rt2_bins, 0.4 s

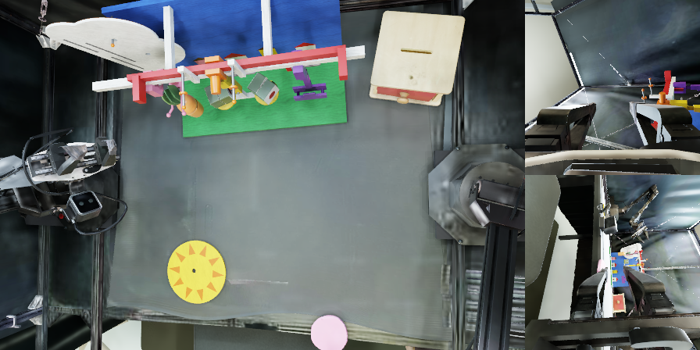R -375 -164 36, 63 77 -1, 2 -1 100, 28. L 73 195 339, 9 -87 48, 24 -45 -86, 40. Camera 1 -209 875, 5 23 -97, 1 -97 -23

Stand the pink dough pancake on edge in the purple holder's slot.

0 128 128 119 128 128 128 102 128 128 128 128 128 128 90
